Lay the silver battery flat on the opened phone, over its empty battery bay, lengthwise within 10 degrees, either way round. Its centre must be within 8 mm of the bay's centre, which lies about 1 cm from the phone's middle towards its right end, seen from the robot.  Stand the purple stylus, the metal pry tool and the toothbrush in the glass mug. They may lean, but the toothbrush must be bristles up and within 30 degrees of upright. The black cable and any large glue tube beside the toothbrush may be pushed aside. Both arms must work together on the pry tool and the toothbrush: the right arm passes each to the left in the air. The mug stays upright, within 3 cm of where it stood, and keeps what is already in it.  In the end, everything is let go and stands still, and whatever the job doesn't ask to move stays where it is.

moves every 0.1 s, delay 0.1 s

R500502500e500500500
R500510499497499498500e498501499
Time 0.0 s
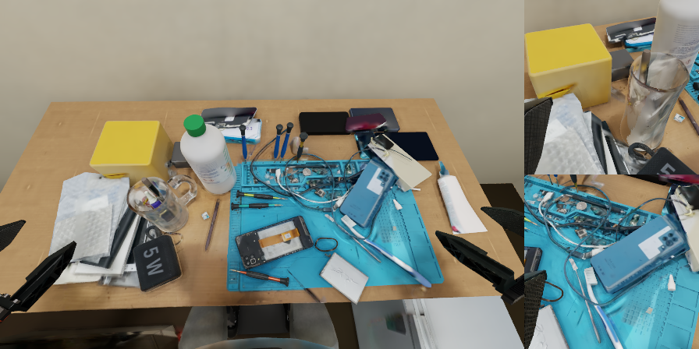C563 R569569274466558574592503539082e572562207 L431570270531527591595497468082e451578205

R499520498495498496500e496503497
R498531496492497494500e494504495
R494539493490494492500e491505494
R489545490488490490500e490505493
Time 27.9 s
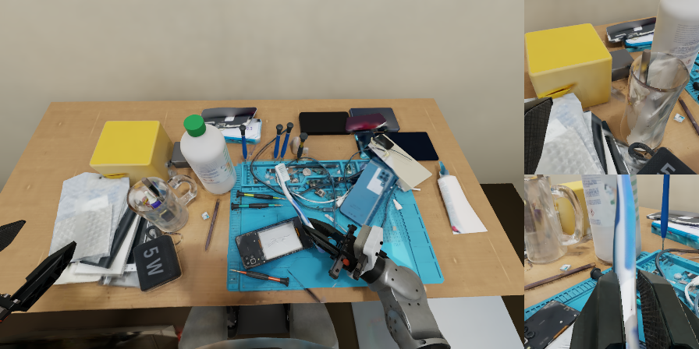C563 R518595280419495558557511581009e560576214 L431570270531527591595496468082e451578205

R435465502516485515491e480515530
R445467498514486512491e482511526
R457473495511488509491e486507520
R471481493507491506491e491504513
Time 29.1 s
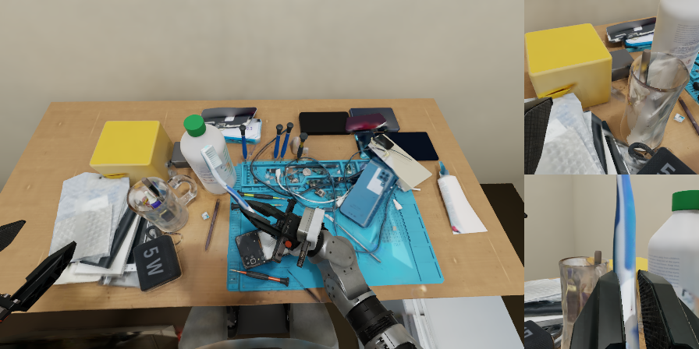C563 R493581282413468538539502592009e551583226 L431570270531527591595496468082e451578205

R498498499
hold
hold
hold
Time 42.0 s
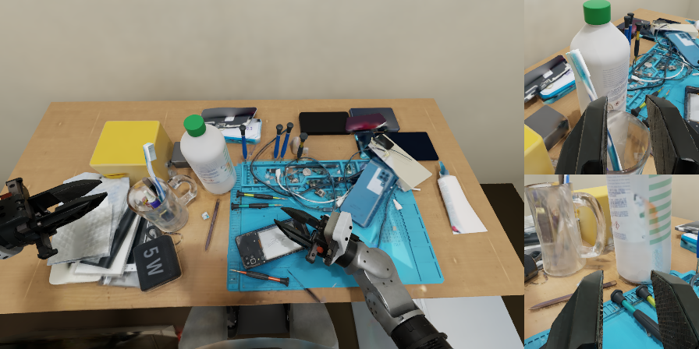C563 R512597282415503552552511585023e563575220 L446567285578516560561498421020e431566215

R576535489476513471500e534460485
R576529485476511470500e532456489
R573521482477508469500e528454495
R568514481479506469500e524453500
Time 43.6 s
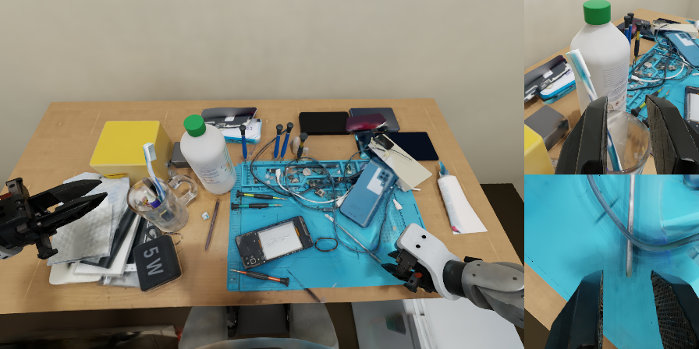C563 R565613265467590529570502572023e584538220 L446567285578516560561498421020e431566215

R507499502
R505499502
R502499501
R500500501
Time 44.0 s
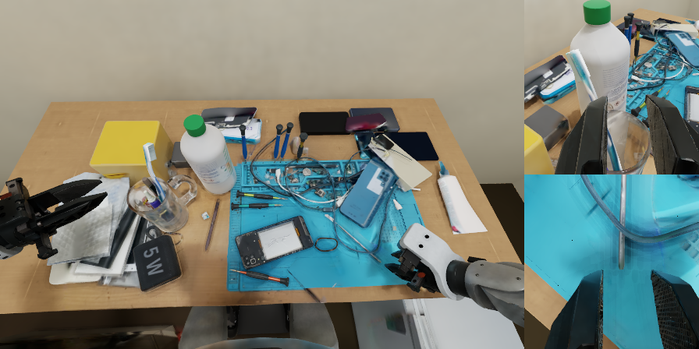C563 R566613265469590530570501571023e584538220 L446567285578516560561498421020e431566215

hold
hold
hold
hold
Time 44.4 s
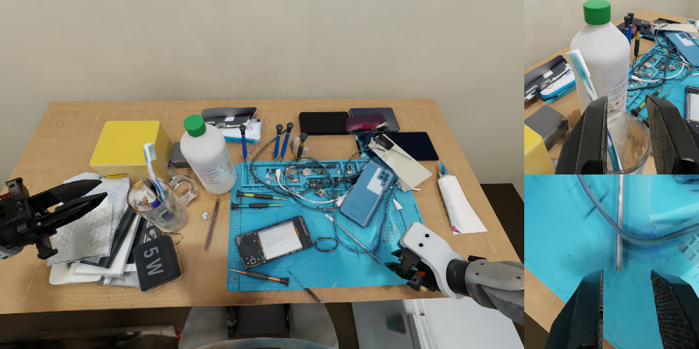C563 R566613265469590530570501571023e584538220 L446567285578516560561498421020e431566215

R500502499
R499504500
R499505501
R499506500500501500500
R500507498
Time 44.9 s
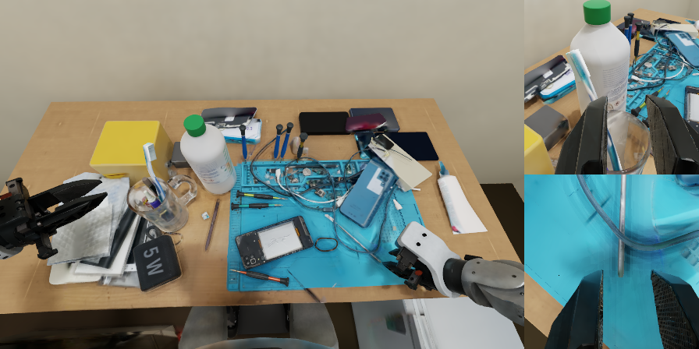C563 R566614266468590530570501571023e584539220 L446567285578516560561498421020e431566215

R500505498
R500505499500501499494
R500505500500501499494
R500506500
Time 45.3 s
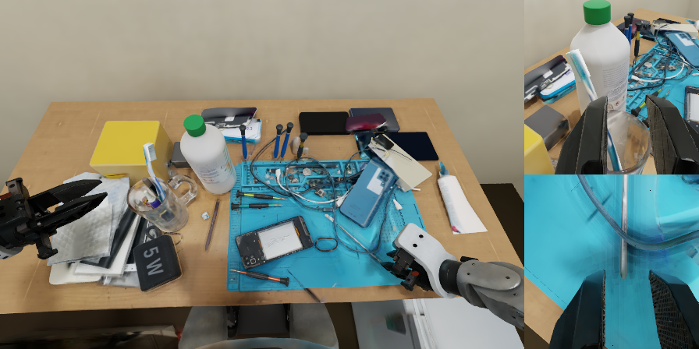C563 R565615266469590530571501570020e584541220 L446567285578516560561498421020e431566215

R500506500
R500507499
R500505499
R501505499
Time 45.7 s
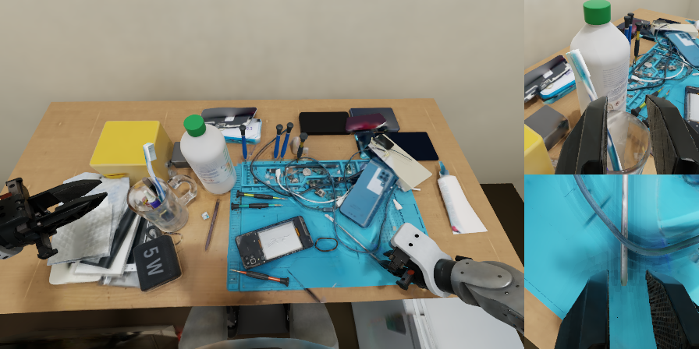C563 R565617266469590531572501570018e583543221 L446567285578516560561498421020e431566215

R500505500
R500506500
R500507499
R500507499
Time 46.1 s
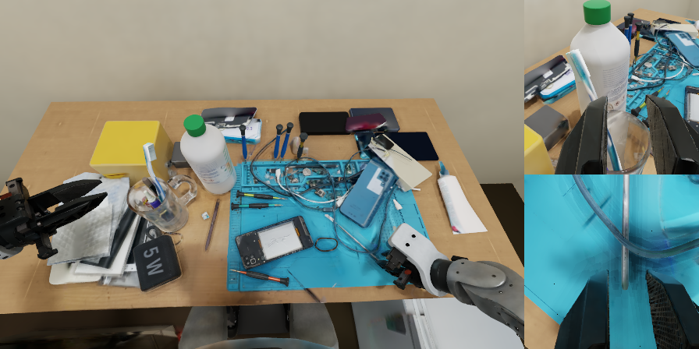C563 R565619266469590531572501570018e583544221 L446567285578516560561498421020e431566215

R500505499
R500505499
R500505500
R500506500
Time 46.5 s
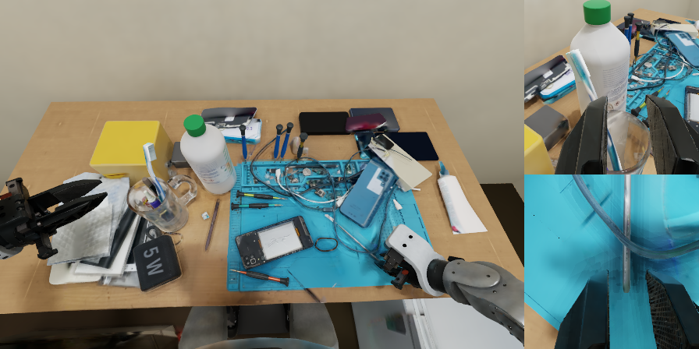C563 R564620266469590531572501570018e583546221 L446567285578516560561498421020e431566215

R500506499
R499506499
R499505500
R500503499
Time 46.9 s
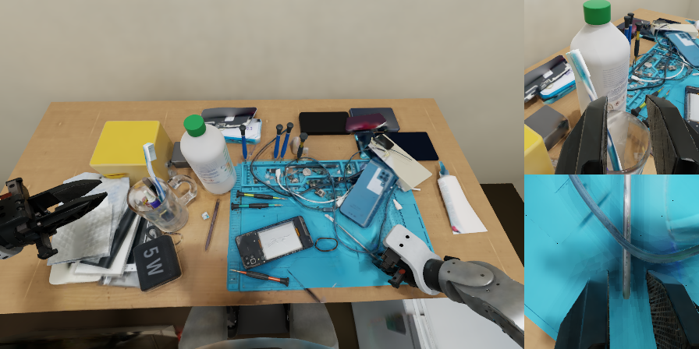C563 R564622267469590531571500570018e583547221 L446567285578516560561498421020e431566215

R501503497
R500500500500500500500
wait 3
R501500497
R501500495499501499500
R500500497499501499482
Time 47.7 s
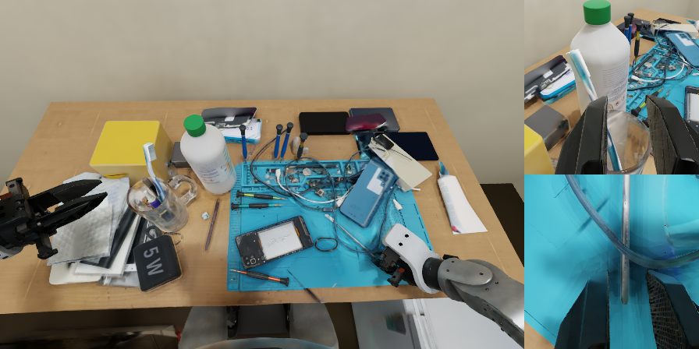C563 R564622267469590531571500570018e583548221 L446567285578516560561498421020e431566215

R500500498499500499482
R502500499499501499494
hold
hold
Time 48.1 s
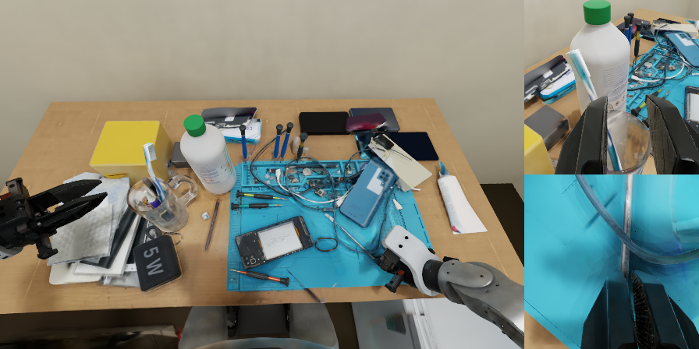C563 R564622266469590531572501570003e583547221 L446567285578516560561498421020e431566215

hold
R507494493497500496498
R513487487494500493498
R518480480490500491498
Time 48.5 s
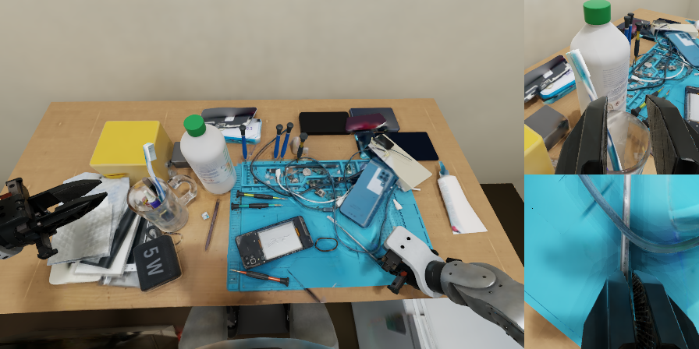C563 R566621264473592528572500569003e583544221 L446567285578516560561498421020e431566215

R519475479489501490498
R520472478490502489498
R519471480491502489498
R520470483493502489498
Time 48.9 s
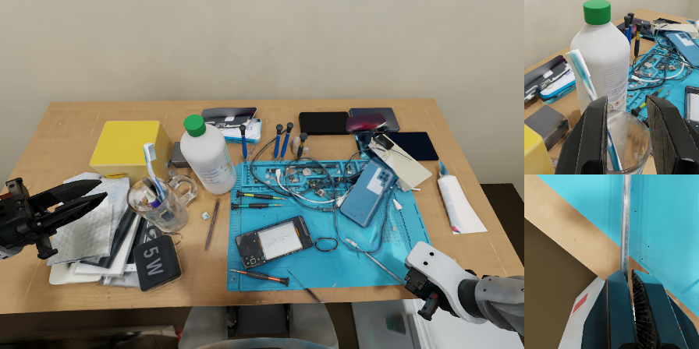C563 R575614251487599510573503568003e583531221 L446567285578516560561498421020e431566215

R522470485493501489498
R516468481496499492498
R508465479498498494498
R495462480503496499498
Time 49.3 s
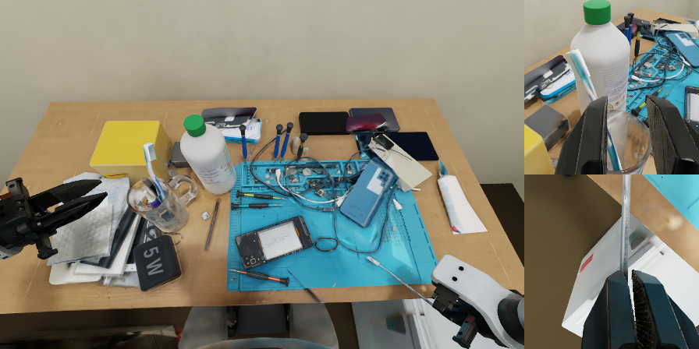C563 R580602240497600499576503565003e579524212 L446567285578516560561498421020e431566215

R487461484506493501498
R489474493506494502498
R494487501504495501498
R499497503502497500498
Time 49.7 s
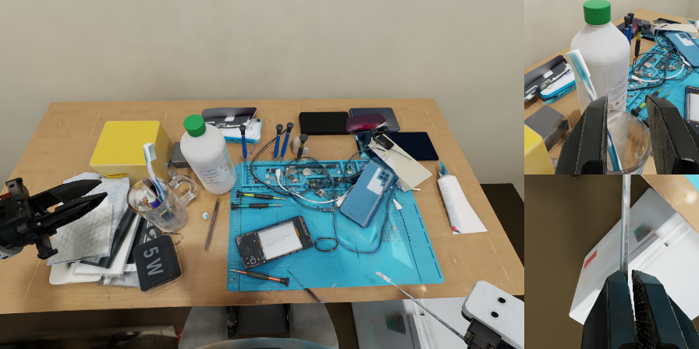C563 R577593236495600504573501568003e573518201 L446567285578516560561498421020e431566215

hold
R502499499
R502500498
R502500498
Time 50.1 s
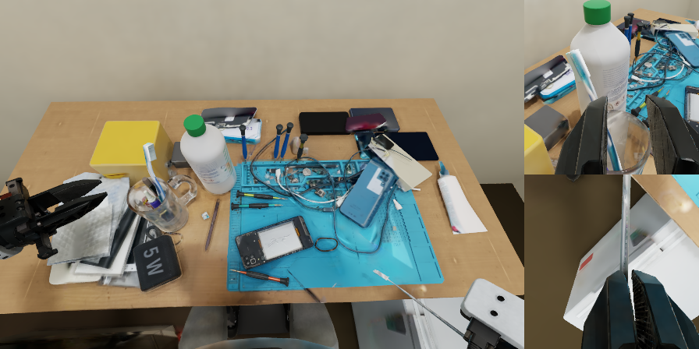C563 R577593237495600505572500570003e573518201 L446567285578516560561498421020e431566215

hold
hold
hold
hold
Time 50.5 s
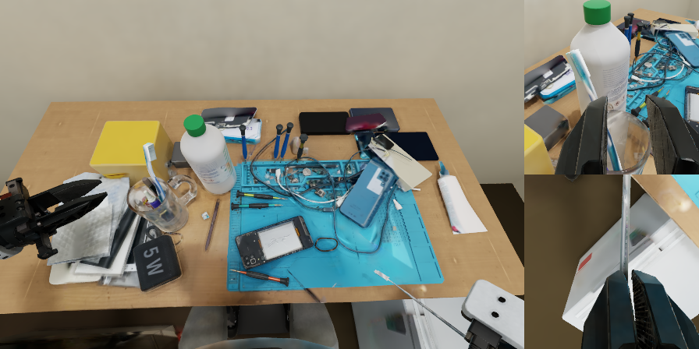C563 R577593237495600505572500570003e572519201 L446567285578516560561498421020e431566215

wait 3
R500500501e500501500
R499502503503501502498e500504498
R499505507506503504498e500510495
R497508511509505506498e500516492
R496512514512505508498e500521490
R493515516514506511498e499526489
